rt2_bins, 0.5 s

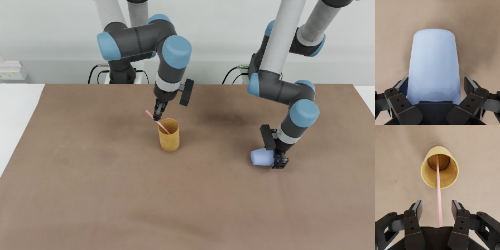R 513 -132 202, -5 -26 -97, 98 -19 0, 48. L 595 300 28, 0 -8 -100, -100 -8 1, 85. Camera 1052 -37 870, -58 1 -81, 0 100 1

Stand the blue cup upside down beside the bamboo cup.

0 131 123 133 122 130 131 111 128 126 128 149 131 127 0
